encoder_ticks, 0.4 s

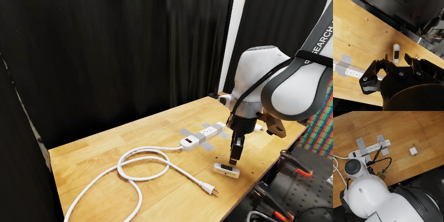R joints 10 1 4 -166 0 166 -13, 326 82 73, -2 -1 -100, -45 89 0, 63. Camera 146 543 460, 68 -58 -45, -64 -77 3
2165,2058,2095,158,2047,3940,1905,63

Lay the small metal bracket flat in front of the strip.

2176,2106,2104,177,2047,3979,1910,63
